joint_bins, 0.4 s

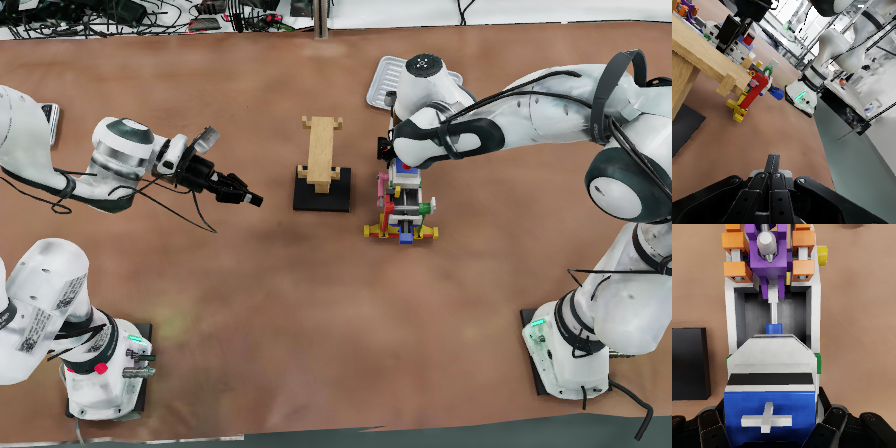R joints 61 11 -20 -130 5 140 42, 400 -182 134, 0 -1 -100, -8 -100 1, 77. L joints 70 18 -93 -153 -72 124 102, 272 168 216, -32 -89 -33, -75 3 67, 0. Camera -271 20 1221, 43 -2 -90, -4 -100 0

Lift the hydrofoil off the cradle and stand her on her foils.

127 129 129 128 129 129 127 109 128 128 128 128 128 128 128 1
